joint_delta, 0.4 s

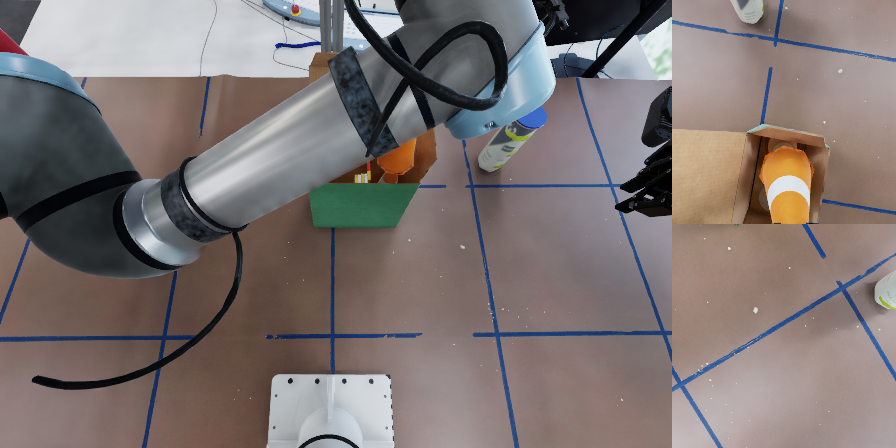R joints 70 -87 134 -116 131 -30, 409 -508 320, 0 0 -100, 86 -52 0, 40. L joints -43 -180 -68 -59 -119 24, 531 -138 423, 0 1 -100, -99 -15 0, 22. Camera 188 -8 796, 35 -1 -94, -2 -100 1

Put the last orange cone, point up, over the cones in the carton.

R500500500500500500499 L494496511493496505479
